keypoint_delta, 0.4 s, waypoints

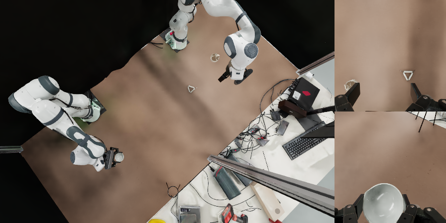R -354 1269 -118, 57 82 -8, -15 2 -99, 67. L 393 1040 434, 0 100 5, -75 4 -66, 87. Camera 1445, 0 98 18, 100 0 0

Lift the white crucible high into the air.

R555492550492501468510499547 L494503498529498525469502472
